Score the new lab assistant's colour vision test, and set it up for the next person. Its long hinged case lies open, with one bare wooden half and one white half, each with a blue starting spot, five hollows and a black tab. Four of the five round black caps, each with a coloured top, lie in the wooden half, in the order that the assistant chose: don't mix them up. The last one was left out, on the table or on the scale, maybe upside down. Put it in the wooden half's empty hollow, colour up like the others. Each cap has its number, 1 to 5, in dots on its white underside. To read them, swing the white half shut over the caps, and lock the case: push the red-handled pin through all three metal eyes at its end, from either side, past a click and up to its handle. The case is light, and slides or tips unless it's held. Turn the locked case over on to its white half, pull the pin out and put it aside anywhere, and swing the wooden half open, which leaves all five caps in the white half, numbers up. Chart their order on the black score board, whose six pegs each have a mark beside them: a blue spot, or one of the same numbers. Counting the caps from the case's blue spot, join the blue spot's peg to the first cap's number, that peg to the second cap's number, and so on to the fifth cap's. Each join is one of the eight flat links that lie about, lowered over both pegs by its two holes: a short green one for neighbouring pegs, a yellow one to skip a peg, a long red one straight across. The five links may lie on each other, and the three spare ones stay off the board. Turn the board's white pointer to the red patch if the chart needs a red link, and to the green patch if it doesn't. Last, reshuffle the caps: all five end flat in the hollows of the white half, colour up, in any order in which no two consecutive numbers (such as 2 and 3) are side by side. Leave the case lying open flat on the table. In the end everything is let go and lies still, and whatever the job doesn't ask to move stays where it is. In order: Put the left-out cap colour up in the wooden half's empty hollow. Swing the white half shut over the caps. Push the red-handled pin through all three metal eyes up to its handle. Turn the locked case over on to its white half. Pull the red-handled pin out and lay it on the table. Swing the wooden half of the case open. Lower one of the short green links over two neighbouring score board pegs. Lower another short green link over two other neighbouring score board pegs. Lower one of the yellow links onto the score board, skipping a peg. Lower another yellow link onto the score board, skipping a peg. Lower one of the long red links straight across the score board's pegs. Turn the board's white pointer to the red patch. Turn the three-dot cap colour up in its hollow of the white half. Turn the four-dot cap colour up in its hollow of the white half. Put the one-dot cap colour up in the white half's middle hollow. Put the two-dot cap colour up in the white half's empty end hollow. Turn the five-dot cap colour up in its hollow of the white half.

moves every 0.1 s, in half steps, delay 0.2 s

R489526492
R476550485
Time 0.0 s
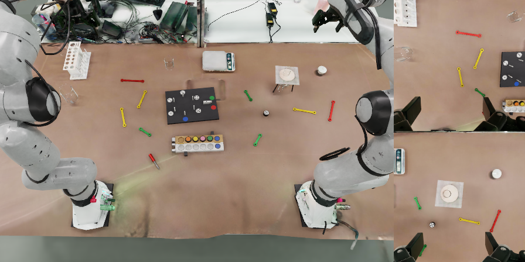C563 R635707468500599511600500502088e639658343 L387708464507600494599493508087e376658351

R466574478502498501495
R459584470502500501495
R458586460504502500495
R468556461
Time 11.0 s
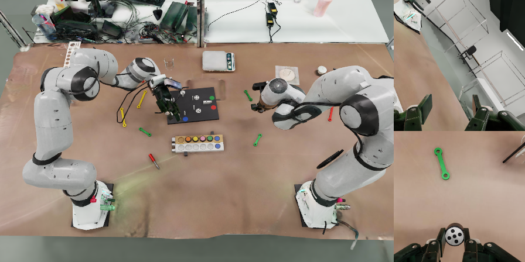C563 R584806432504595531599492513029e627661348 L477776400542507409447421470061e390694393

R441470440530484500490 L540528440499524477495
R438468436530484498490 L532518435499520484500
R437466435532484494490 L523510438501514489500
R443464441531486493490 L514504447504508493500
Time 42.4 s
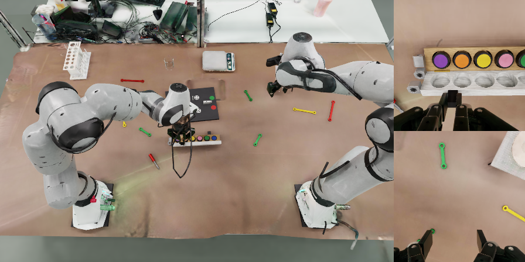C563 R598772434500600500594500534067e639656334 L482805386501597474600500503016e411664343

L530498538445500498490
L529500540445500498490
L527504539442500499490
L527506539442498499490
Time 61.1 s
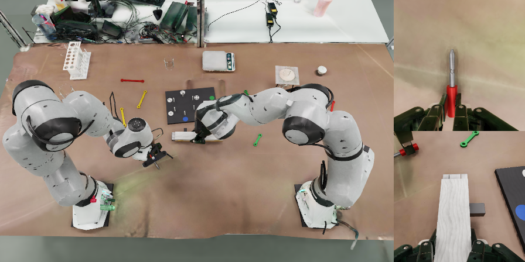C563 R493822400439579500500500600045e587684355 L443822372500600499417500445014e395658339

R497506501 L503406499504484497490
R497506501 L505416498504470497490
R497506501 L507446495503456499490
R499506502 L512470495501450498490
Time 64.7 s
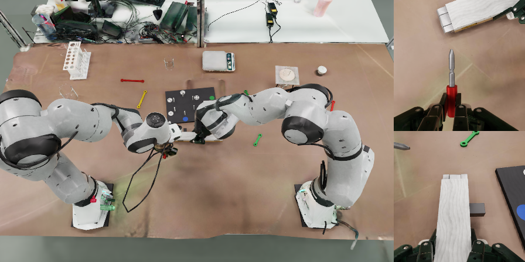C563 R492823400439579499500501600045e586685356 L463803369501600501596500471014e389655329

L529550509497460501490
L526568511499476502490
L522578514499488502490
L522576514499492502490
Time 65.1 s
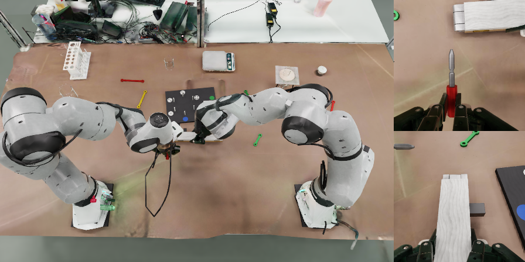C563 R492823400439579499500501600045e586685356 L465805369500600500600500495014e392656331

L522558514
L522546523
L520536526
L518532530
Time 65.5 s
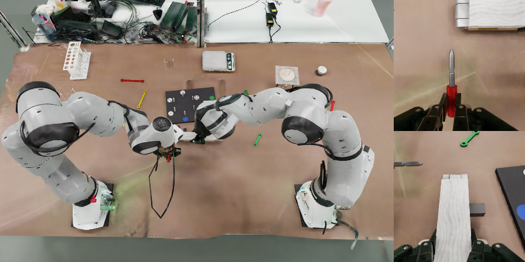C563 R492823400439579499500501600045e586685356 L465813369499600500600501500014e398658338

L516532529
L517530524
L517530524
L517530524
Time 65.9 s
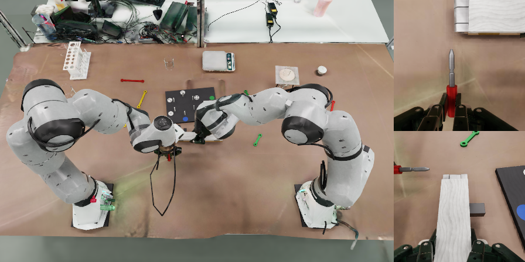C563 R492823400439579499500501600045e586685356 L466816371499600500600501500014e400659342

L517530524
L516526522
L516524517
L515520515
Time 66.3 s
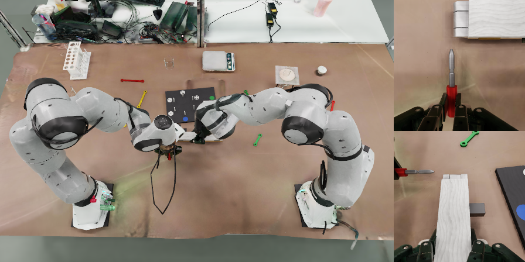C563 R492823400439579499500501600045e586685356 L466818373499600499600501500014e401660343

L516518513
L515518515
L513518514
L512518511
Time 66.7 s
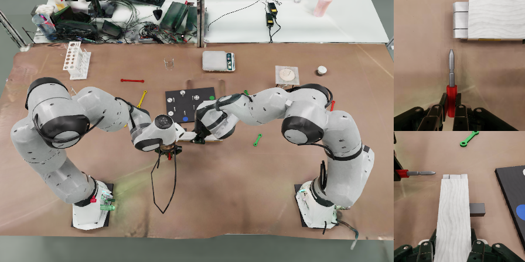C563 R492823400439579499500501600045e586685356 L466818373499600499600501500014e402661344

L509514505
L506508501
L504502497
L501496498
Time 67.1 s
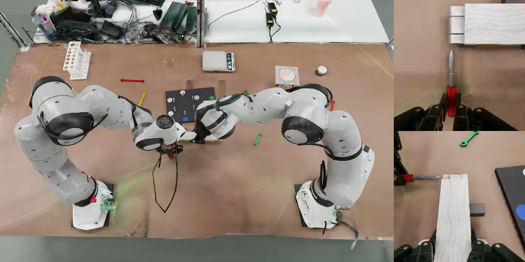C563 R492823400439579499500501600045e586685356 L468820375500600500600500500014e404662347

L499494497
L498492499
L498494499
L497494501
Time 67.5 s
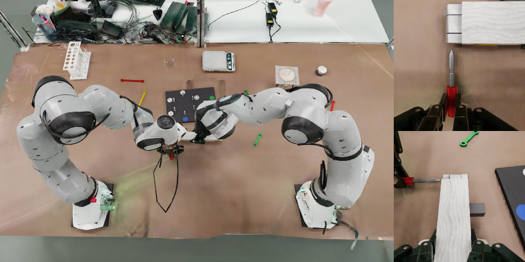C563 R492823400439579499500501600045e586685356 L468821375500600500600500500014e405663348

L497494501
L497492501
L497492501
L497494501
L496496500
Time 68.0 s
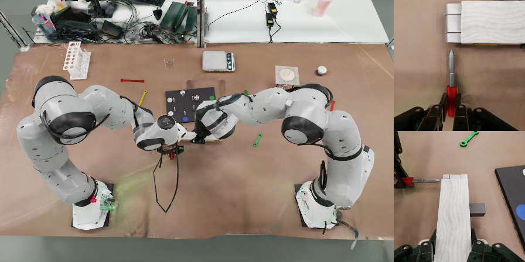C563 R492823400439579499500501600045e586685356 L468821375500600500600500500014e405663347

L495498497
L493500496
L493500496
L493500496
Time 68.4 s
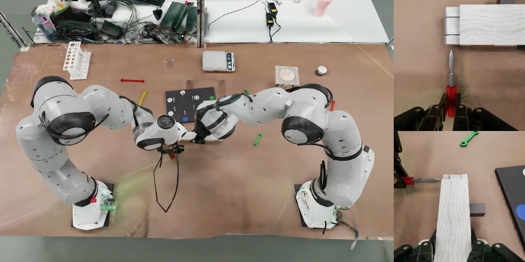C563 R492823400439579499500501600045e586685356 L469820375500600500600500500014e405662347

L495500497
hold
hold
hold
hold
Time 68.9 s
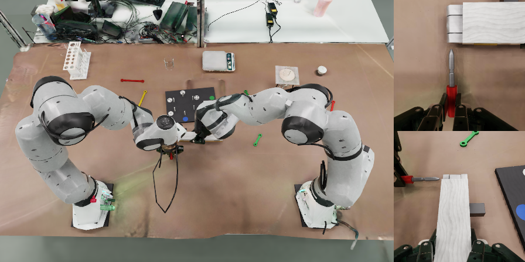C563 R492823400439579500500501600045e586685356 L468820375500600500600500500014e404662347

L504500505
L506502510500502500490
L506502510
L508502511
L509502509
L509502509
L509502509
L509502509
L509502509
L506502505
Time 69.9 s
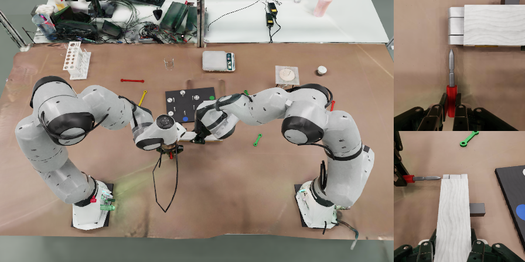C563 R492823400439579500500501600045e586685356 L468820375500600500600500500014e404662347

L504504505
L501506503
L501508503
L501508507
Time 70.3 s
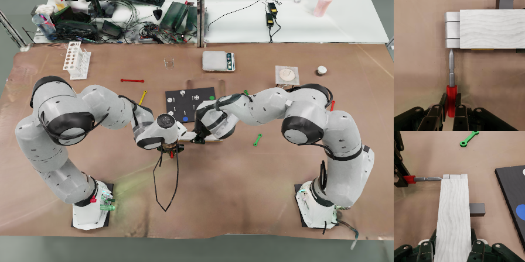C563 R492823400439579500500501600045e586685356 L469820376500600501600500499014e404662347

L501508512
L502506510
L501506507
L503506504
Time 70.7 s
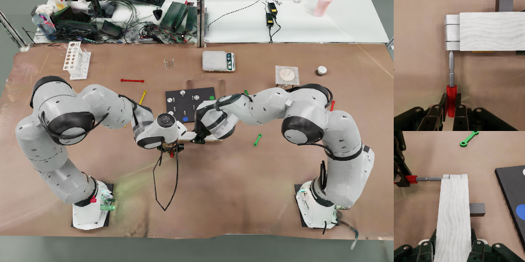C563 R492823400439579500500501600045e586685356 L469820377500600501600500499014e404662347

L501506503
L501506503
L501506503
L501506503
L502506501
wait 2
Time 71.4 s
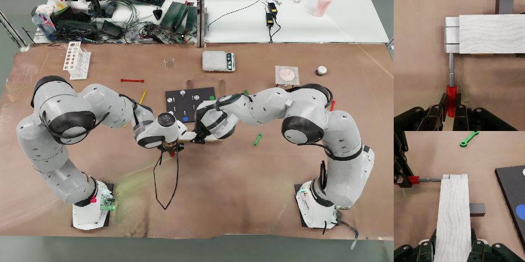C563 R492823400439579500500501600045e586685356 L469820378500600501600500499014e405663348

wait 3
L498500504
L500498509
L500498522
L500498534
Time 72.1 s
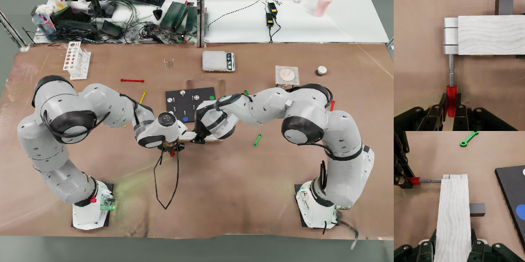C563 R492823400439579500500501600045e586685356 L469820378500600500600500499014e405663348

L500500543
L502500544
L501500532
L500500530
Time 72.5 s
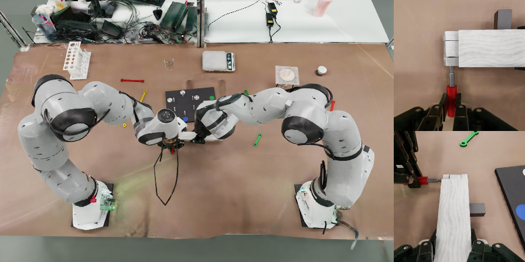C563 R493823400439579500500500600045e586685356 L469820383500600501600500499014e405663350

R495498493 L498498530
R495498493 L497498532
R495498493 L498498530
R495498493 L498498530
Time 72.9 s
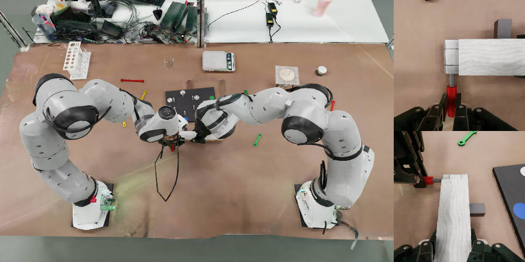C563 R493823401439579500500500600045e586685356 L469820386500600500600500498014e405664352

R497498494 L499498529
R497498496 L500498527
L501498521
L502496514
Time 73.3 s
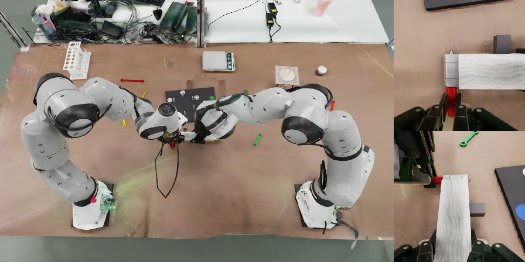C563 R492823400439579500500501600045e586685356 L469821390500600500600500499014e405665353

L502496514
L502496514
L502496514
L502496514
L502496514
L501498512
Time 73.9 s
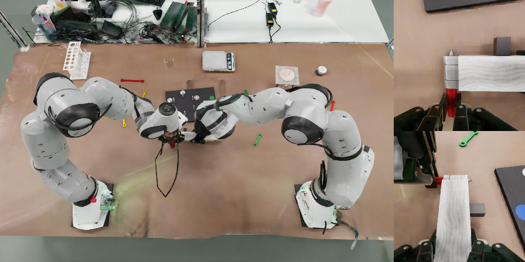C563 R492823401439579500500501600045e586685356 L469821390499600500600501498014e405665353

R500500496 L503498508
R500500491 L502498505
R498502490
R498502490
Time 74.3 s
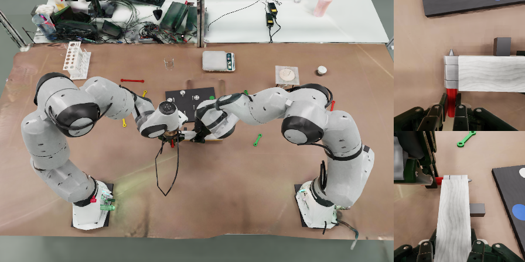C563 R493823402439579500501500600045e586685356 L469820391500600500600500498014e405665354

R498502490
R498502490
R498502490
R498502490
R498502490
R498502490
R498502490
R498502490 L501498503498498499525
R498502490 L501498503498498499525
R498502490 L501484503500498500525
R504502497 L500470496498498499516
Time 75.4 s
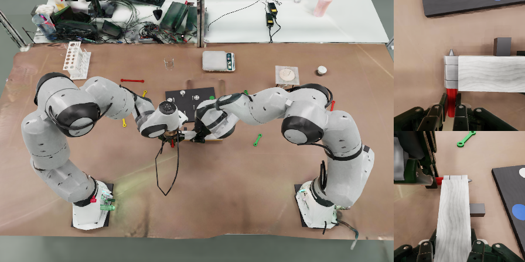C563 R492823401438579500501501600045e586685356 L469820392499600500600501498019e405665354

R504500502 L509440491
L512408490502500496500
L510394489
R504472502 L501376460511506506500
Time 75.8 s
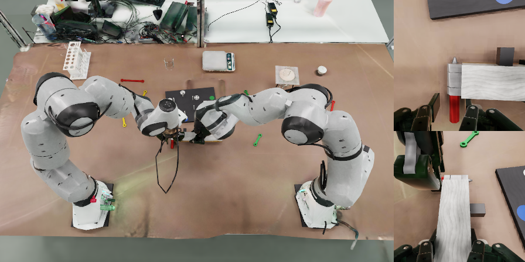C563 R492823400439579500500501600045e586685356 L468819392498600498600502499039e404664353

R504446505 L491368430515510515500
R506398510 L482374387519514524506
R510356514 L477380362524516528506
R516372513500506500490 L474418390522512523509
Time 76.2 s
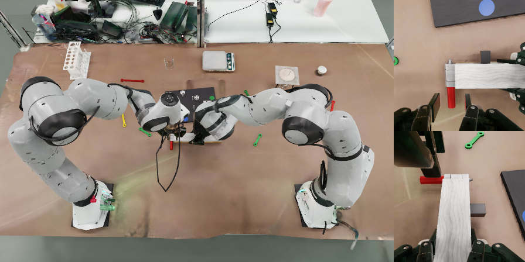C563 R491821398439579498497501600045e587684355 L470804390495600501600505496039e398659343

R521372499487506495490 L466426397524512524500
R524382488474506489490 L459428402525512526500
R525408486467508485490 L462428404526512527500
R523428490467510485490 L474424407529514526500
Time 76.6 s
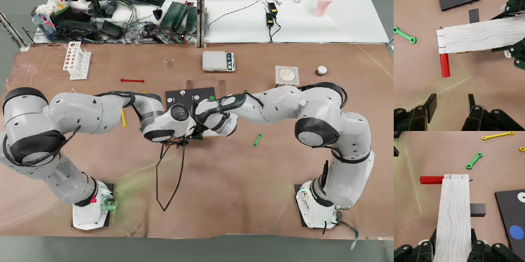C563 R489805397440580495496504600045e593676350 L470790374483598508598517490048e391655330

R522448493469510486490 L483424417530514525500
R519468503478510491490 L486444445525510517500
R511470506478510491490 L495446454525510517507
R502466505476510490490 L501444455526512520507
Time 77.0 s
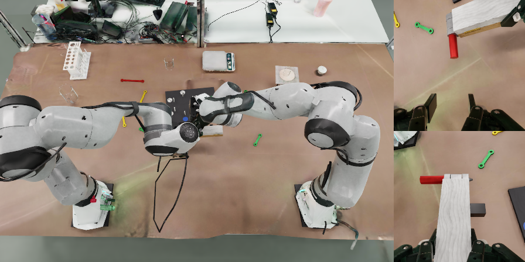C563 R491796392447582481498521598045e598671347 L468780359471594517594531485048e387655322

R498460504472510490490 L506438449528514524507
R491452504470510489490 L527434444529516526505
R491450504466508487490 L544438446530516529500
R490456511470508489490 L548452455526514527500
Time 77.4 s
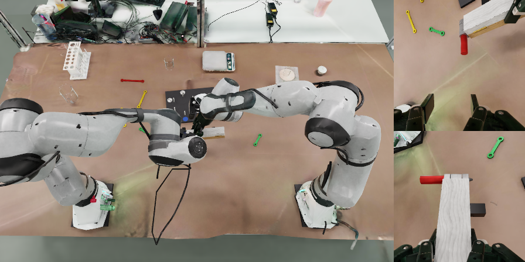C563 R493794388452582470500535594045e599671347 L468770352463589527589542483055e388655321

R489460512470508489490 L565462466526514527500
R488466514468510488490 L576468474525514529500
R486472518471508487490 L578472480525512526500
R484474519471508487490 L590476484523512525507
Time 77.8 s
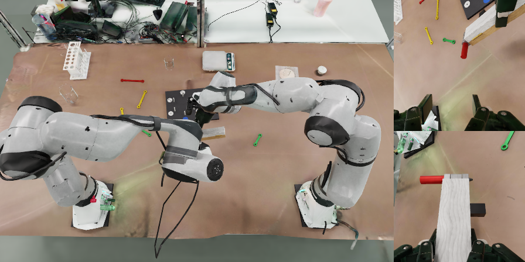C563 R493788382457579457504550587045e599671348 L473760347454579540580556481060e397657324

R481476519471508487490 L598478490524514524507
R482476518469508486490 L605476494524514524507
R483482525478508491490 L580484490519510516500e607570520
R483482525478508491490 L582484491519510516500
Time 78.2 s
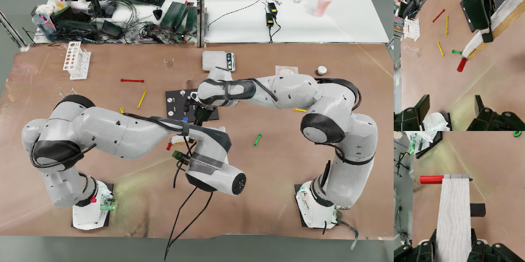C563 R493785379462574445509562578045e598673351 L484755347446568550570569481067e414664330

R483478520474508489490 L586478495520512517500
R482472513471508487490 L598468497521516520500
R481476519478506491490 L582476489517514515500
R478474516472508490490 L575488508518514518507
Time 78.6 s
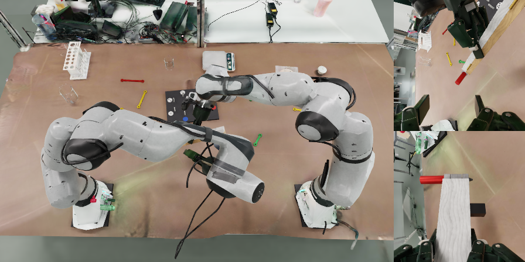C563 R493783376466569436513571569045e596676354 L494752349442557557561578484067e429674333

R478470507464508488490 L567496532519516519507
R478472511469508491490 L551498531517514515507
R475468509463508490490 L521510533511510508500
R470462505459510488490 L491518534508508502500
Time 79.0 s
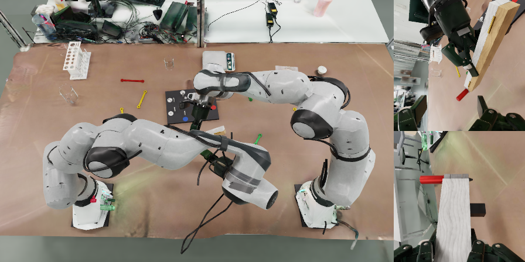C563 R494780373471562427519578559045e594679357 L504751353440547565551585487074e440685330

R468454497451512486490 L487508525507508499500
R466454496447512484490 L492500516506510497500
R467454494446512483490 L498494504507510495500
R468454497446510483490 L503488495505512494500
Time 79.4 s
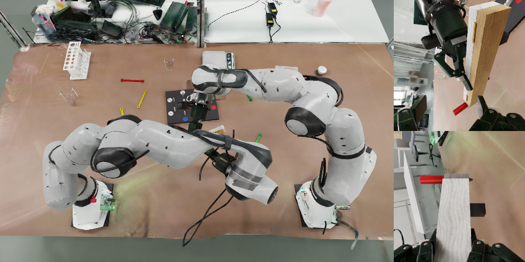C563 R494776368476550417527586544045e592684362 L503754358437543565547587489074e442688331

R468452497446510483490 L505486491505512494500
R470454498447510484490 L505486491505512494500
R471462508459510488490 L502488492507512495500
R474464511464510490490 L498494495506508497500
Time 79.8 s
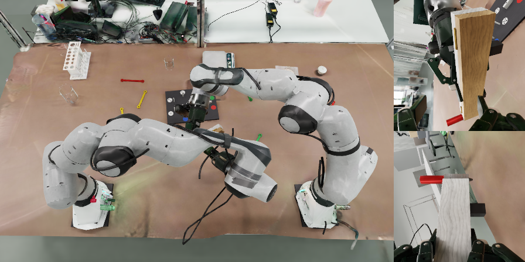C563 R493771362479531407537590521045e590690367 L503754359437543565548587488074e442687332

R475464514466510491490 L495502497504504500500
R475462514468510492490 L496508500
R476464515470508493490 L498510504
R478470520478508495490 L501508503
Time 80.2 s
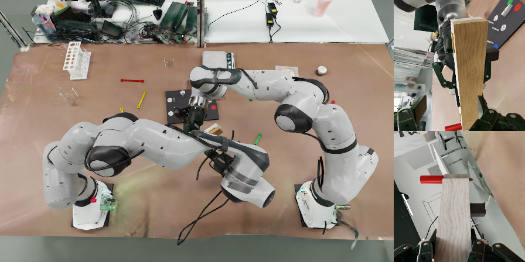C563 R492768359480517404544590507045e588695370 L504752358441542569549587488074e440685331

R478472520478508495490 L504506502
R478470520476510494490 L504504500
R477468518473510495490 L505504498
R478474520477510497490 L505504498
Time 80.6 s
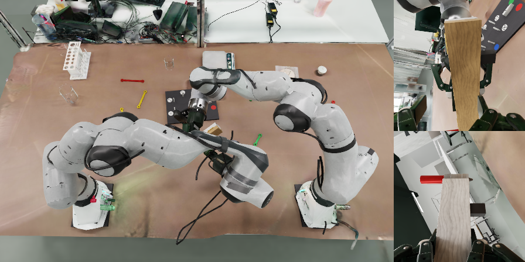C563 R491766357480510402547588499045e588697371 L503753358441542569548587489074e439685331

R480478526483508498490 L506504497
R481482528487508500490 L506504497
R482480531488508501490 L505502498
R482480531490508502490 L504502497
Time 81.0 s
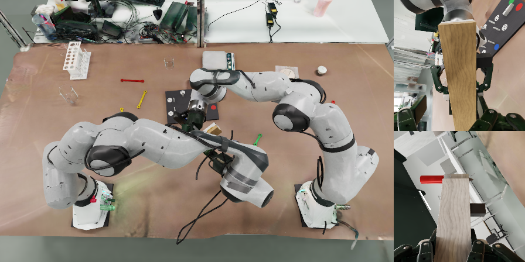C563 R491765356480504402550587493045e588698372 L503753359441542569548587489074e440685332

R479480532490510502490 L502500496
R483486527493508501490 L500498496
R490494520495504502490 L499496497
R495498509 L497496496
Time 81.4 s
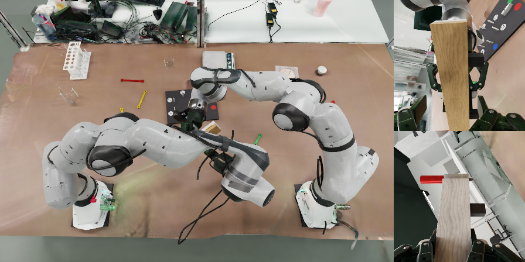C563 R490763358477501403549586490045e588699373 L504754359441542568549587488074e440686332

R496500500 L497496496
R497502494 L496496498
R498500495 L496496498
R500500496 L497496501
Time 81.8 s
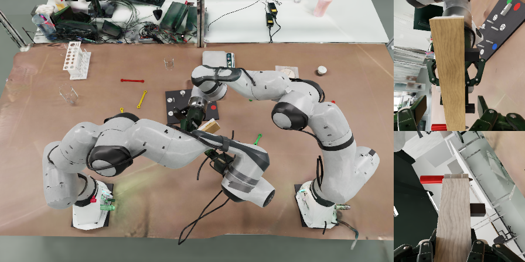C563 R489762360476499403548587487045e588701374 L504754358441543568549587488074e440686332

hold
hold
hold
L490506515
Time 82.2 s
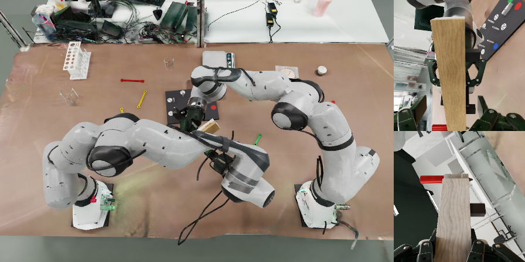C563 R488762360476499403548587487045e588701374 L504753358441542569548587489074e440686332

L483512529501500498500
L474518541500500496500
L469520547
L468518544
L467512537
L470508527
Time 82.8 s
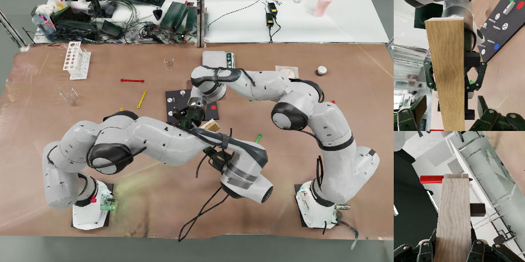C563 R488762360477499403548587487045e588701374 L502756362440542568549587490074e440685334

L471508521
L473508517
L473508517
L476508515
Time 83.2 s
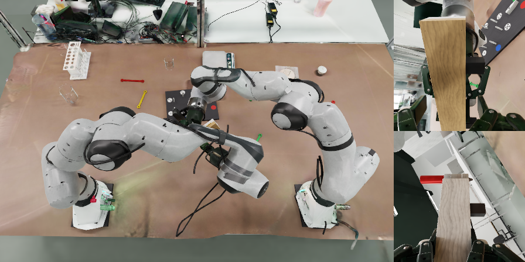C563 R488763360477499403549587487045e588701374 L500757366440542568549587490074e438683336

L480506512
L481504510
L483504507
L483502507
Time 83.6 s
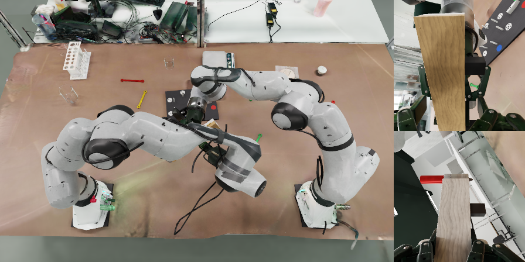C563 R488762360477499403548587488045e588701374 L498758367440542568549587490074e437682336

L485502508
L485502508
L485504508
L485504508
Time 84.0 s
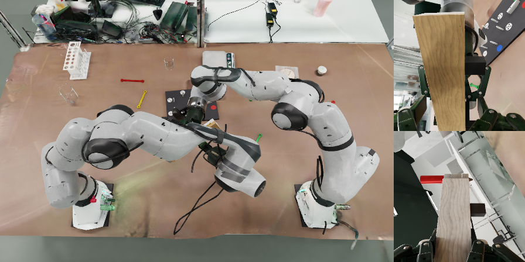C563 R488762360477499403548587488045e588701374 L498758368440542568549587490074e436682336

L483502507
L483502502
L488504498498500499460
L492506494498498499460
